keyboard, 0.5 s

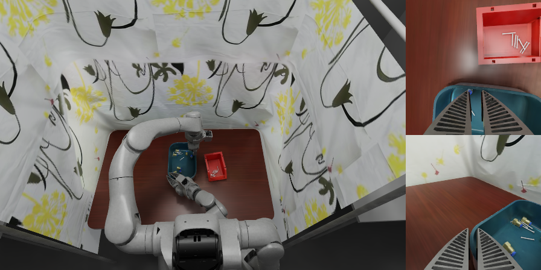R -173 1227 530, -65 46 60, 64 -9 76, 12. L -36 1186 665, -1 100 8, 14 8 -99, 20. Camera 1289, 1 83 55, 100 -1 0

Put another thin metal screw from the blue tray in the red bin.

R> x4 L> a51 f18 w22 x10
